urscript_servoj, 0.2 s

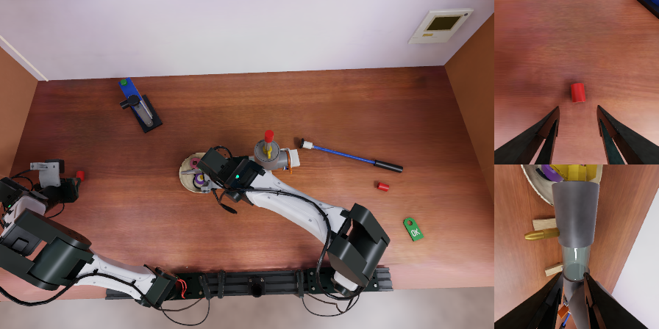R joints 52 105 83 -50 24 -47, 308 33 138, 50 -3 -87, 86 10 49, 25. L joints 56 116 72 -20 31 47, 323 575 57, 65 3 -76, 3 -100 -1, 48. Camera 37 15 903, 35 0 -94, -4 -100 -1
servoj([0.8994, 1.8409, 1.4562, -0.8680, 0.4222, -0.8290]) # right
rq_move(185) # right
servoj([0.9727, 2.0190, 1.2618, -0.3499, 0.5487, 0.8234]) # left
rq_move(121) # left

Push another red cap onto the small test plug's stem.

servoj([0.8984, 1.8421, 1.4567, -0.8681, 0.4215, -0.8288]) # right
rq_move(182) # right
servoj([0.9746, 2.0232, 1.2571, -0.3581, 0.5366, 0.8098]) # left
rq_move(120) # left
